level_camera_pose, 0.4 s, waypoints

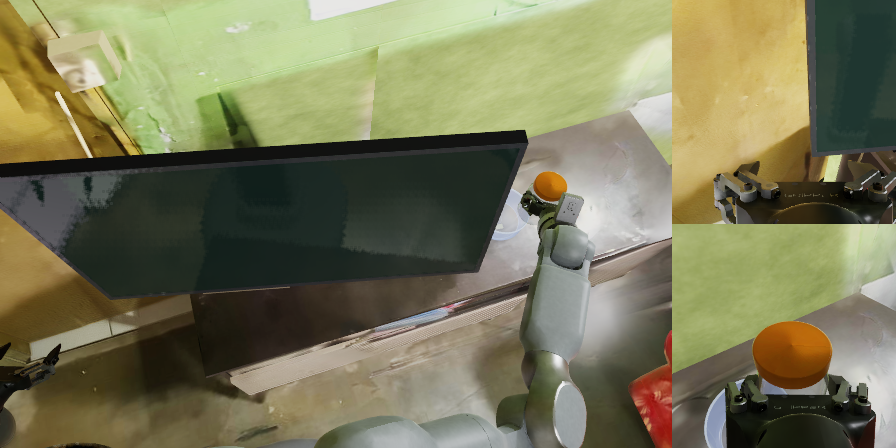R 513 1108 640, 22 60 77, 96 1 -29, 74. L -608 1043 257, 3 59 81, 100 -1 -2, 102. Camera 1286, 0 89 45, 100 0 0
R628777410522560577596501471074 L348761314503559581600499498102

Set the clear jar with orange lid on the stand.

R654782398546560565582500442033
